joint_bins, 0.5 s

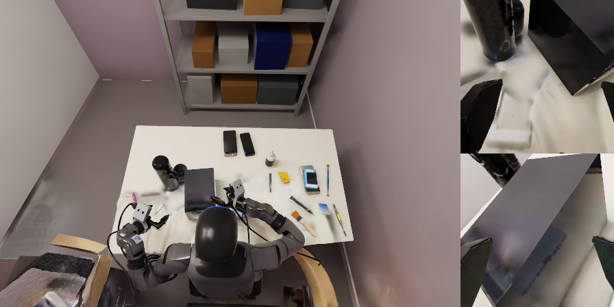R joints -35 -43 32 -30 87 31 -16, 265 22 148, 48 80 -35, 64 -60 -48, 81. L joints 14 43 66 -43 -18 72 -78, 179 259 164, 70 -44 -55, -46 -88 13, 82. Camera -111 -33 1180, 48 1 -88, 2 -100 0

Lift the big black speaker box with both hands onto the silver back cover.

128 128 128 128 128 128 128 255 93 156 48 212 37 88 175 255
